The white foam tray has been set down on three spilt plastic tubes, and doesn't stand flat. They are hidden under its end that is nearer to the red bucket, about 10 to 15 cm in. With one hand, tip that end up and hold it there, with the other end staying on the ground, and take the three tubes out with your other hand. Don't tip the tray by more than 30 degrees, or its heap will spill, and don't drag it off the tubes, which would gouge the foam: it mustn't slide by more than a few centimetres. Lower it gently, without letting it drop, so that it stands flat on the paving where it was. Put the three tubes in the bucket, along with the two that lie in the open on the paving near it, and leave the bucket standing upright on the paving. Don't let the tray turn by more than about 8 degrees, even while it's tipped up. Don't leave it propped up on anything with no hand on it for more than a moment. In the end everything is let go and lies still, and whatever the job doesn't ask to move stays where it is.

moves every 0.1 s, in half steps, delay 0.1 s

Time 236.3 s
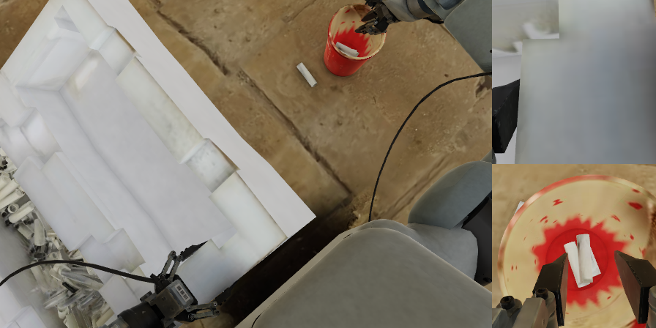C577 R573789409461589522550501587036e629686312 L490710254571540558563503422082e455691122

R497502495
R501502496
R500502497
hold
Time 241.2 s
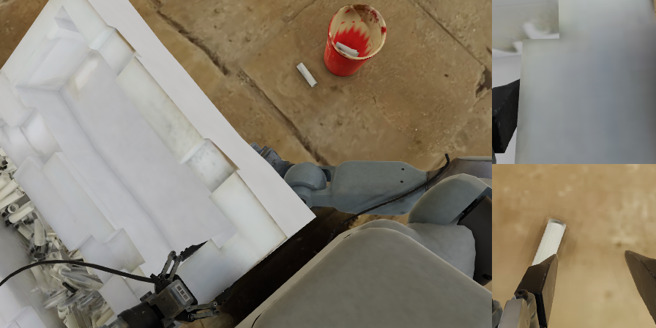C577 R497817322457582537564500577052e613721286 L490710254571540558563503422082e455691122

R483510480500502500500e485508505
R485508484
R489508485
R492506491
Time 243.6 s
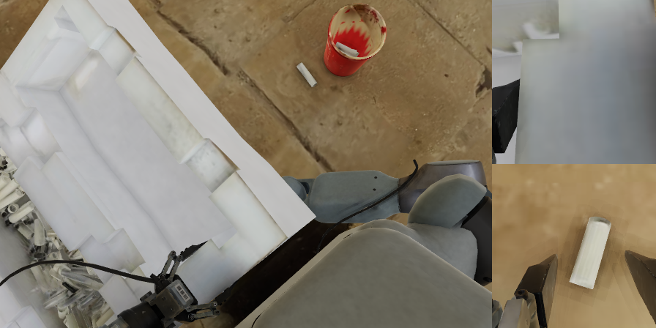C577 R487828318456582538565500576052e602727286 L490710254571540558563503422082e455691122

R497512503500500500460
R500502497500500500460
R498500499500500500477
R498500499500500500482
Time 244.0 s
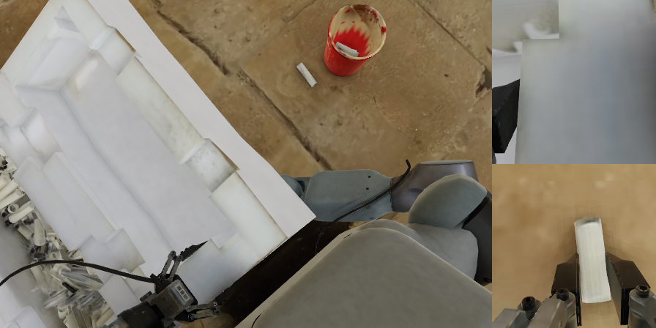C577 R486831319456582538565500576019e599728286 L490710254571540558563503422082e455691122

R498500499500500500482
R498500499500500500482
R514472502
R530444505
R539428510
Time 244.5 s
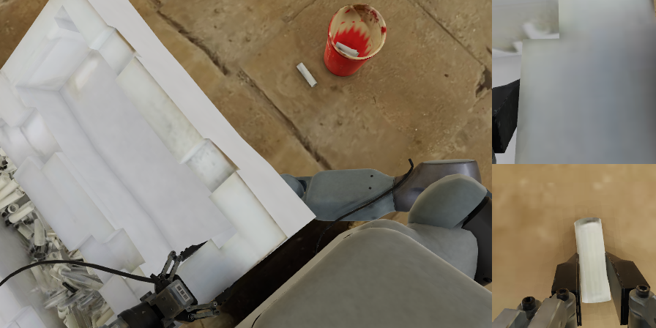C577 R488828320457582538565500576019e601727286 L490710254571540558563503422082e455691122

R536426507
R519454503
R504482498
R501498496
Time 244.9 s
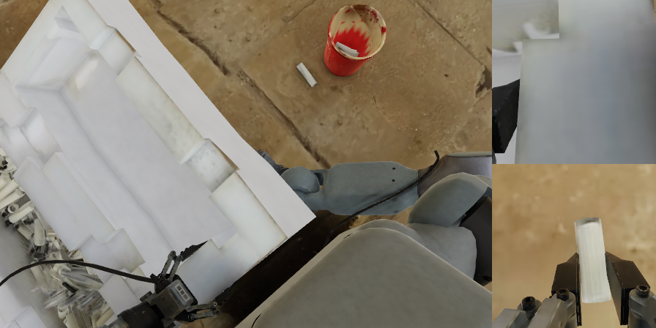C577 R493817321456582538565500576019e610722289 L490710254571540558563503422082e455691122

hold
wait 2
R520490520
R539480541498498499490
R550474559500496497490
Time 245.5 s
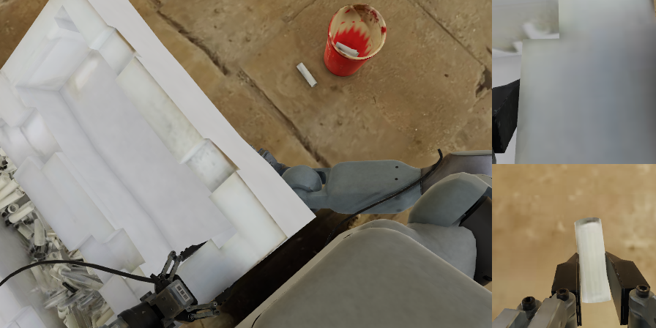C577 R496816323456582537565501576019e612720290 L490710254571540558563503422082e455691122

R531480540
R531482537
R540480540498496499490
R551476557
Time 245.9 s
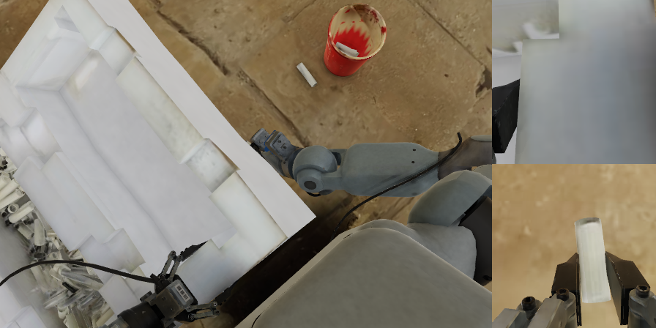C577 R503812332456583535563501577019e618713295 L490710254571540558563503422082e455691122

R531480540500498497490
R531482535e518460531
R537478543498496499490e524450536
R547474559
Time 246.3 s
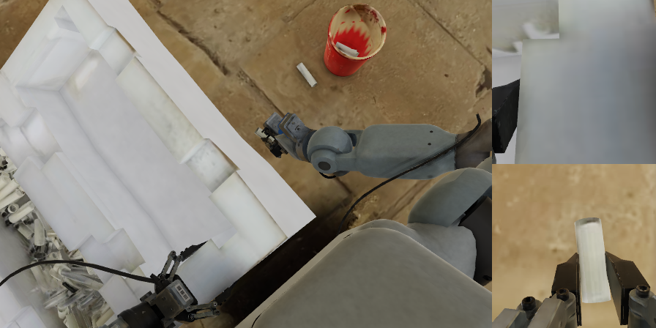C577 R512809340457584534562501578019e623705301 L490710254571540558563503422082e455691122

R530480542
R533482539498498499490
R539480541498496499490
R551474560501496496490
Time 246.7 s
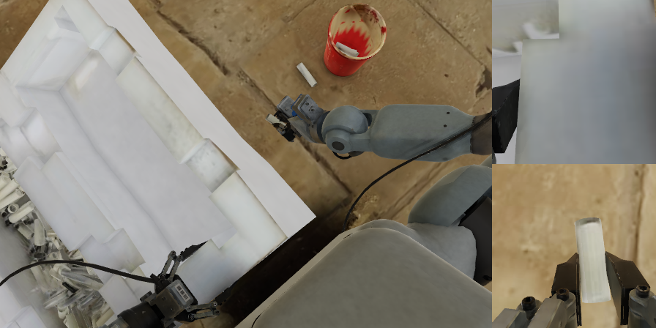C577 R517805347457584532561501579019e627697305 L490710254571540558563503422082e455691122

R536484538
R536484541
R540482542498496499490
R551478560
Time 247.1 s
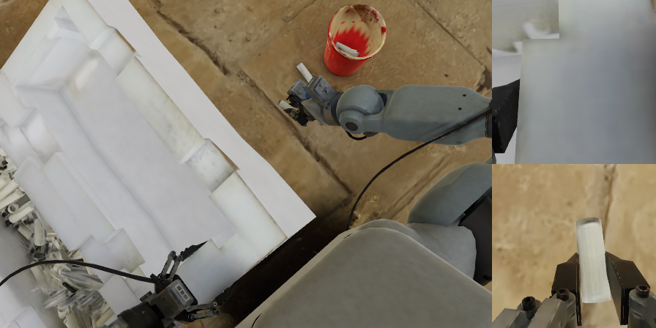C577 R526801357457585530558501581019e631687309 L490710254571540558563503422082e455691122

R536484544
R536484541500498497490
R542482544
R553476561500498497490
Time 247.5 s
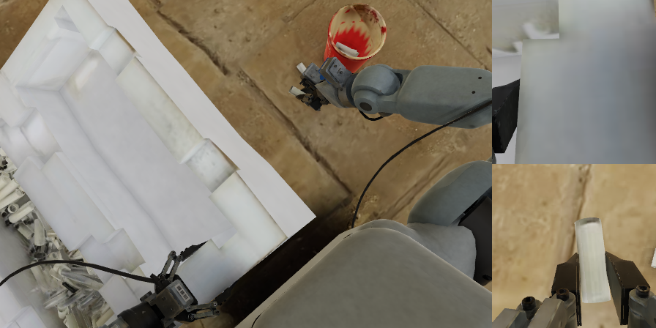C577 R534797365458586529557501582019e633679312 L490710254571540558563503422082e455691122

R536482544
R537482545501498498490
R538478548
R550474564501498496490
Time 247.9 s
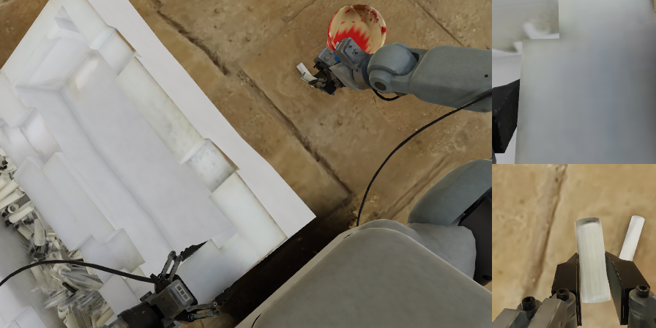C577 R541794372457586527555501583019e634672314 L490710254571540558563503422082e455691122

R535482546
R536484547
R542486549500496500490
R553482564500496497490
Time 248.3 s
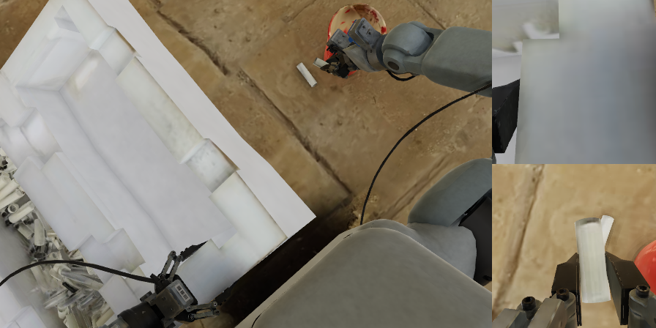C577 R548791381458587526554501584019e634667316 L490710254571540558563503422082e455691122

R539486550
R538490548
R544492551501498498490
R554490563501498498490
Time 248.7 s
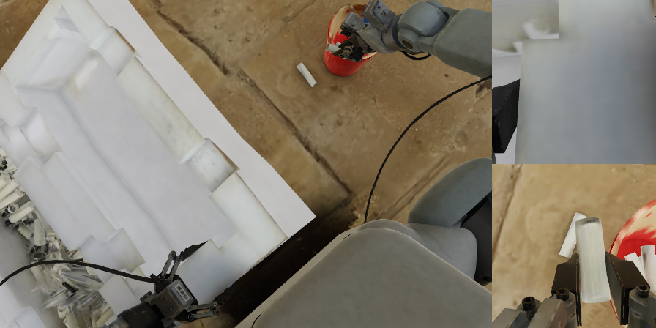C577 R558788392459588524552501586019e633666317 L490710254571540558563503422082e455691122

R537494545
R537500545500500497490
R540504548500496497490
R550502559500498497490
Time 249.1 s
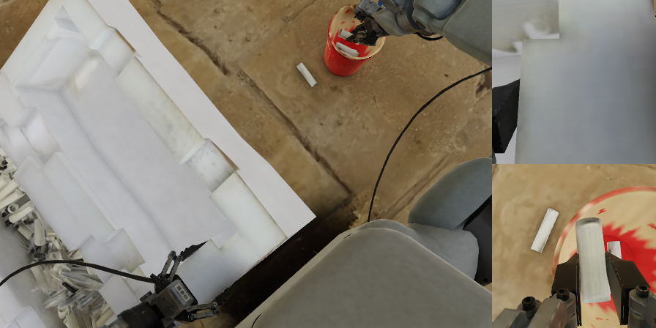C577 R566787401459589523549500587019e632669318 L490710254571540558563503422082e455691122

R535530546497502495490
R514558530495502490490
R500554513495502493490
R497552513495502493490
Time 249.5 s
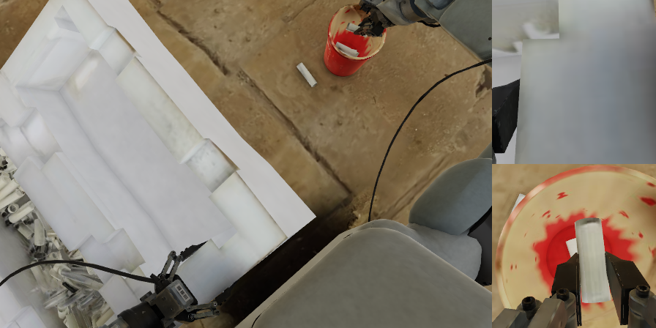C577 R571794408464591520548500587019e626679320 L490710254571540558563503422082e455691122

R498562511495500490490
R487574502494502492490
R492572503494502492490
R495572506495502490490
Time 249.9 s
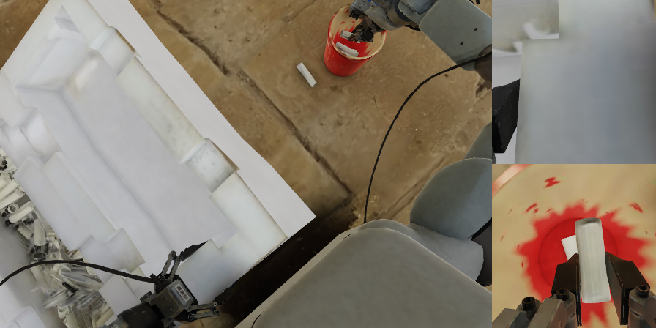C577 R570807409469594517549500587019e617689322 L490710254571540558563503422082e455691122

R493570508495502490490
R496540505497500495518
R502510504498500499518
R508498507501500498516
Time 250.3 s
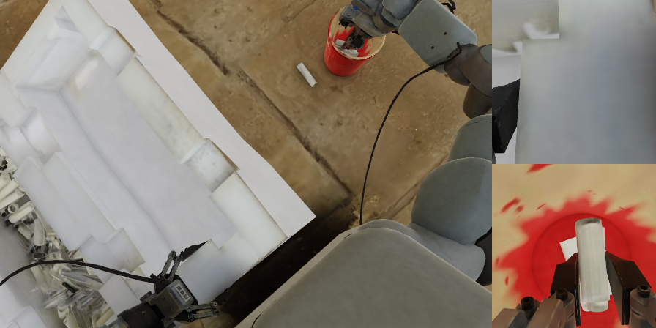C577 R568818409474595514549501587020e607696325 L490710254571540558563503422082e455691122

R503500503501500498506
hold
hold
hold
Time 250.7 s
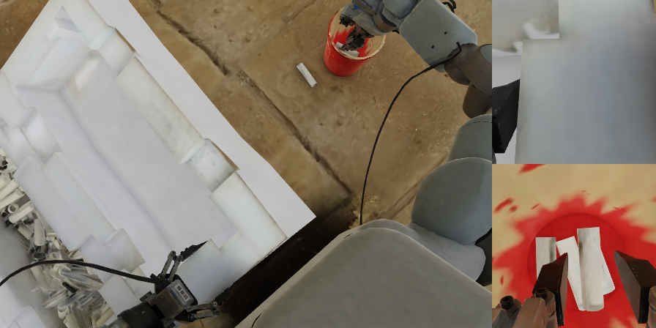C577 R569818410474595515549500587036e608695325 L490710254571540558563503422082e455691122

hold
R507458498503500505500
R511418496505500512500
R516394500510500513500e587442469
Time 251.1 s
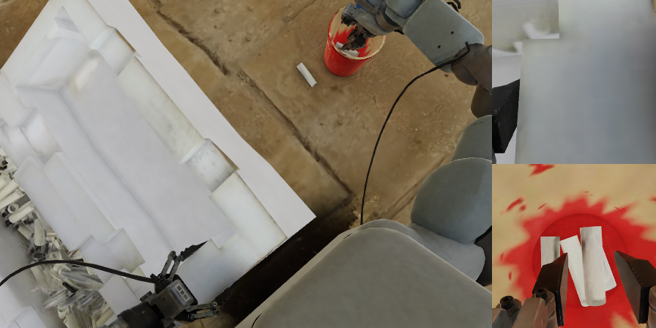C577 R570812410472595516549500587036e612692323 L490710254571540558563503422082e455691122

R504398493508498515500e577440469
R498400487507498516500
R505398494510498513500
R502440494505496507500
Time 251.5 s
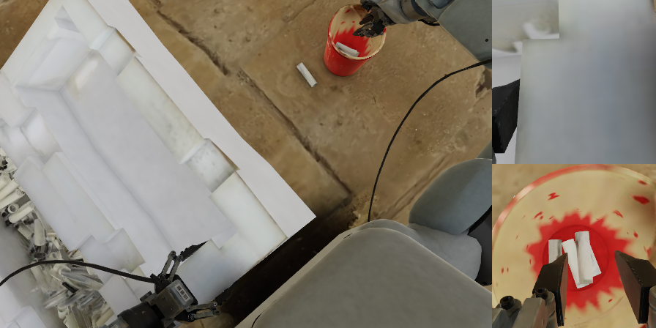C577 R573791409462590522550500586036e627680319 L490710254571540558563503422082e455691122

R497484492
R492504493
R495502496
R496502499
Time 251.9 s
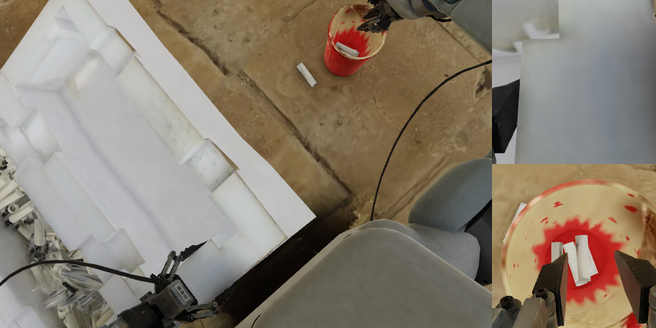C577 R573786409460589522549500587036e630674318 L490710254571540558563503422082e455691122

R496502499
hold
hold
hold
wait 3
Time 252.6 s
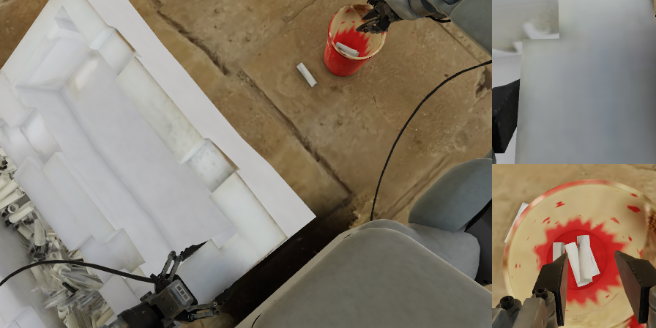C577 R573786409460589522549500587036e630674317 L490710254571540558563503422082e455691122

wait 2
R482502484502510501516 L506510505
R464502472503518503516 L512520510499500502490
R453504454502516501512 L523540520495502506490
R451502455502516501500 L530554526493502508490
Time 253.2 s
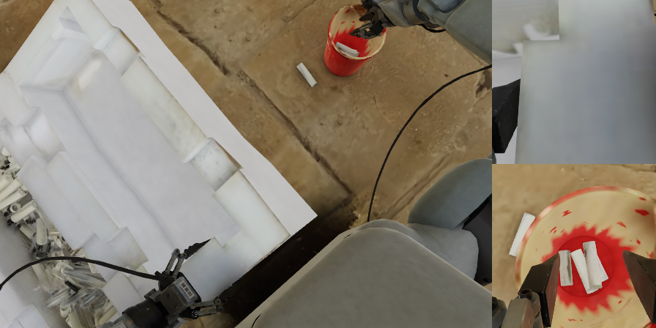C577 R568787406461588527557499582050e632672316 L492713256570541558563503422082e453691123

R469500471502510501500 L519536514496500505490
R474502475500508500500 L518536516498500506490
R474500481503512500500 L524552524495500509490
R465500473502510501500 L526556525493500508490
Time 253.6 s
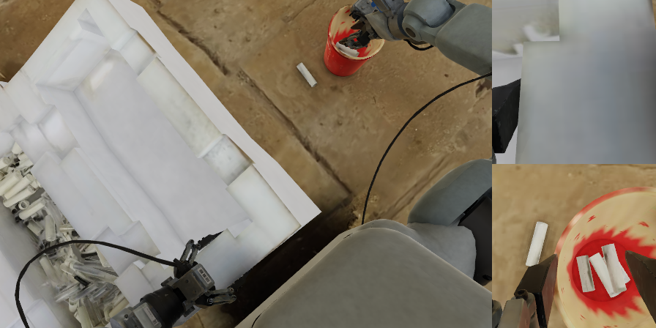C577 R562787401464587532565498576052e634671314 L497722260569546556562502422082e448693127

R466506468500510503500 L523554525493500508490
R468506473500514503500 L525558527493500508490
R470508474500512503500e498504499 L522556524493500508490
R470510474502512501500e497508500 L520558525495500509490
